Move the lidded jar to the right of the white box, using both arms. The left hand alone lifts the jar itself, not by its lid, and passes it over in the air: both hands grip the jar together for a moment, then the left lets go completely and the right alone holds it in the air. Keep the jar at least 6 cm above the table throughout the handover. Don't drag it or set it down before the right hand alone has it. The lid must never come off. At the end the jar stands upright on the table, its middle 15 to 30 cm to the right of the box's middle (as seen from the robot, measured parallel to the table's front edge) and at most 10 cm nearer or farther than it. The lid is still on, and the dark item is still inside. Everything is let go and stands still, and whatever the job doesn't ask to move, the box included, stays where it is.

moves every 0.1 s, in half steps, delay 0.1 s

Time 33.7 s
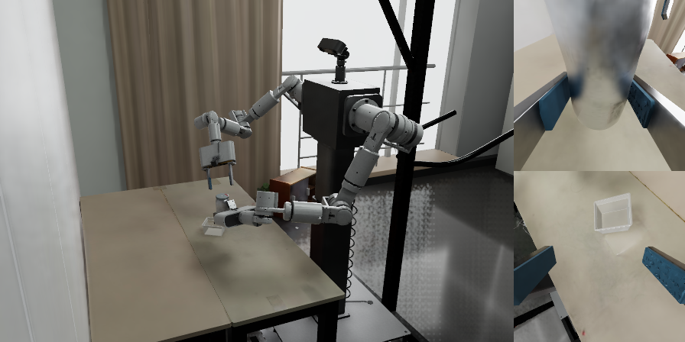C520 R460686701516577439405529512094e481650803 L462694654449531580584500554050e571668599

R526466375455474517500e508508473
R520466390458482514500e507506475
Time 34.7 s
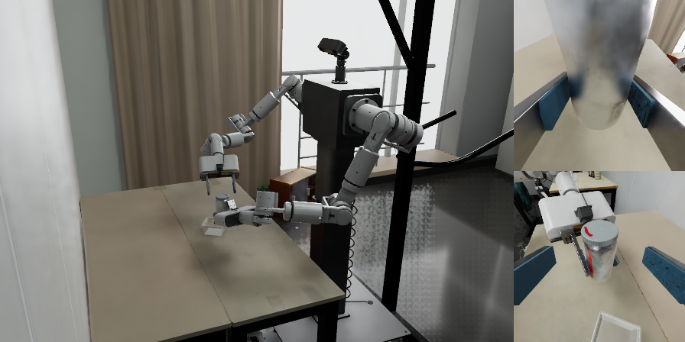C520 R463674662514542410401501485094e484652793 L462694654449531580584500554050e571668599

hold
hold
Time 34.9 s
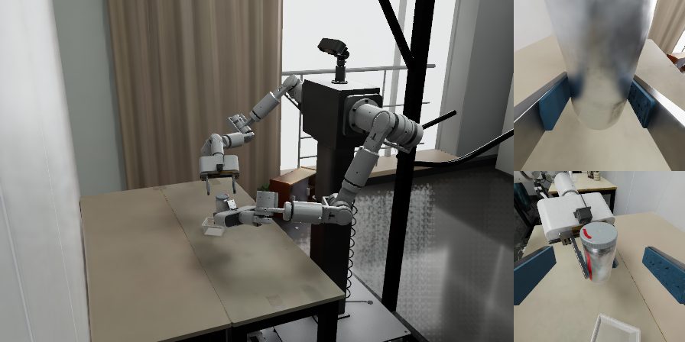C520 R463674661514542410401501485094e484652793 L462694654449531580584500554050e571668599

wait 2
L498492510
L497486520
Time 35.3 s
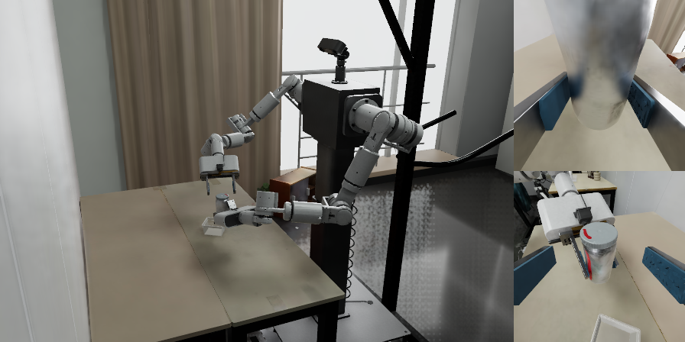C520 R463674661514542410401501485094e484652793 L462694654449532580584500554050e571668599

L497484525
L498484523
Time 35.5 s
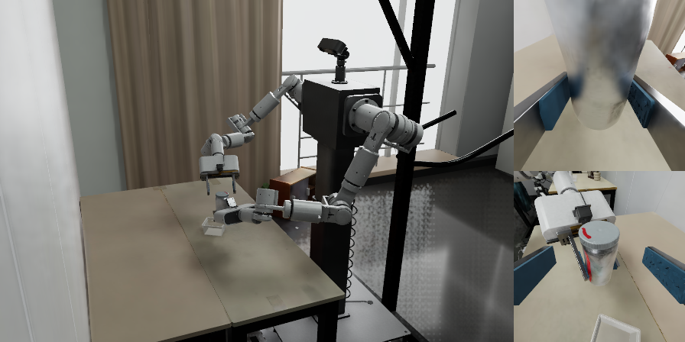C520 R463674661514542410401501485094e484652793 L462692656449531580584500554050e570668600

L498486523
L498490516
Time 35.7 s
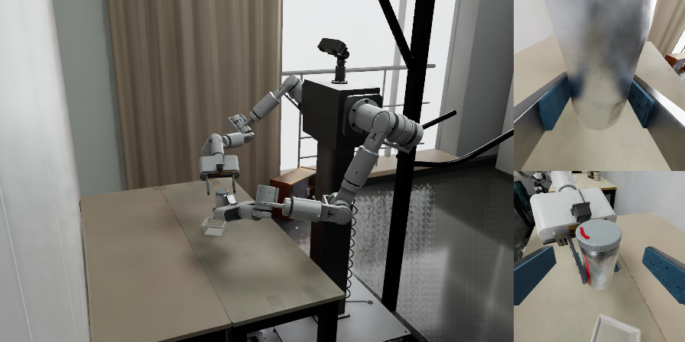C520 R463674661514542410401501485094e484652793 L462690659449531580584500554050e570668601

L497490514e501498492
L497486520e499498491
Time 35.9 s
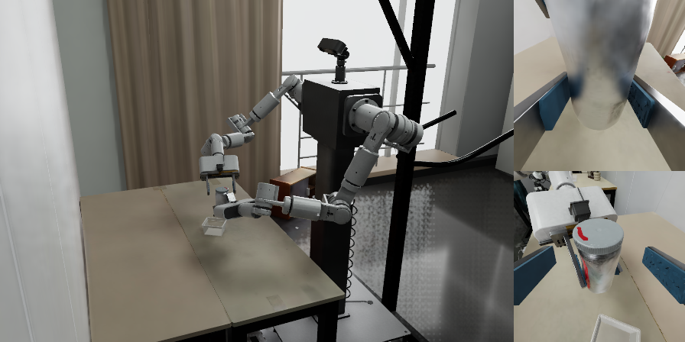C520 R463674661514542410401501485094e484652793 L461689661449532580584500554050e570668601

L498486523
L496486522
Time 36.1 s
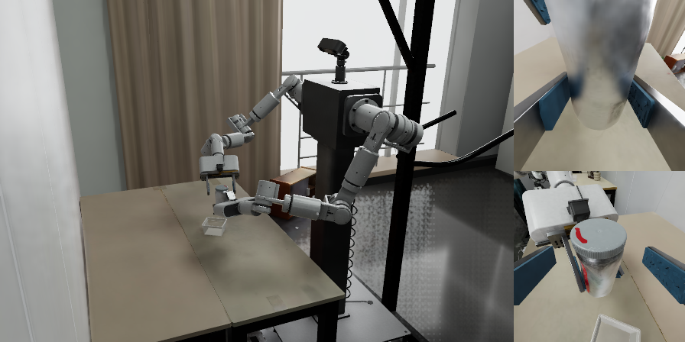C520 R463674661514542410401501485094e484652793 L461687664449531580584500554050e570668601

L496484522
L498488516
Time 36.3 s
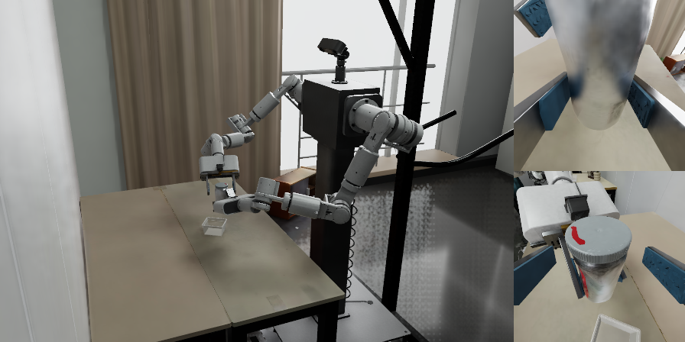C520 R463674661514542410401501485094e484652793 L461686665449531580584499554050e569668602

L500496506
Le502498488
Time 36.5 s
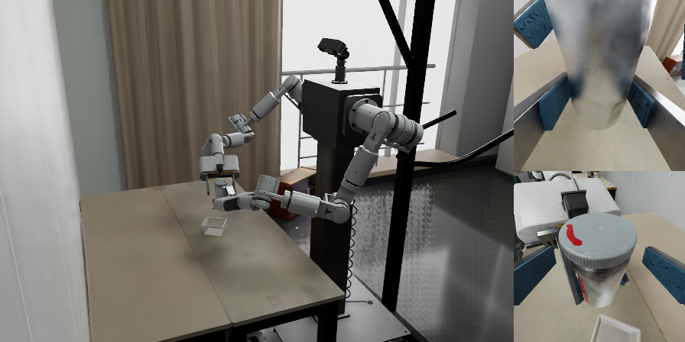C520 R463674661514542410401501485094e484652793 L460685667449531580584500554050e569668602

Le500498487
hold
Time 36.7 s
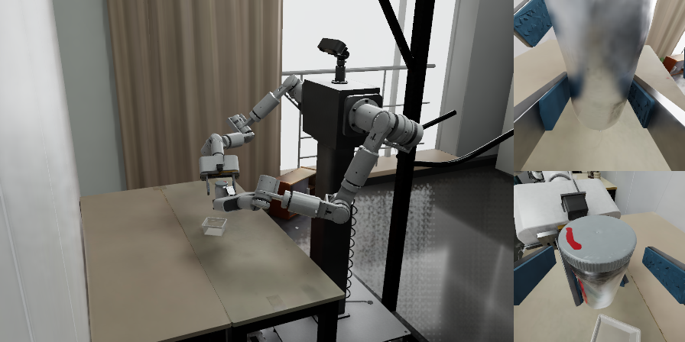C520 R463674661514542410401501485094e484652793 L461686667449532580584500554050e569668602

hold
hold
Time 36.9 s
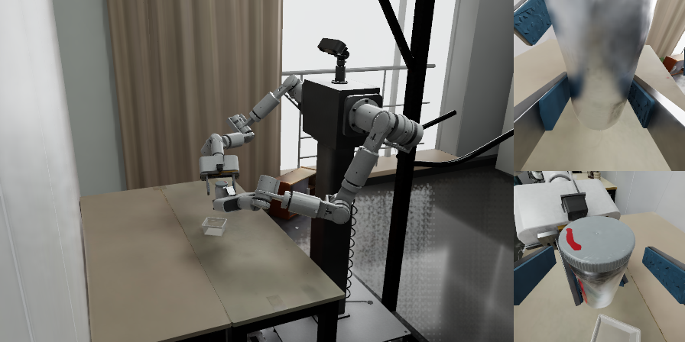C520 R463674661514542410401501485094e484652793 L461686667449532580584500554050e569668601

R500500500500500500460
R500500500500500500460
